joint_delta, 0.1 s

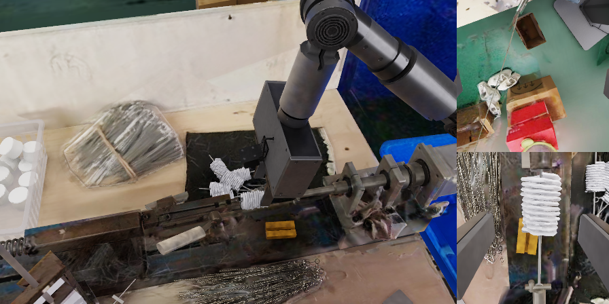R joints 153 -101 -127 -74 39 117 -11, 420 -3 192, 8 18 -98, 90 -43 -1, 47. L joints -157 -45 121 -118 -101 133 -29, 350 482 447, -8 -5 -100, -66 -74 9, 80. Camera 120 273 767, 52 -36 -77, -57 -82 0

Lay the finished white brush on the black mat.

R501502500501500499501501
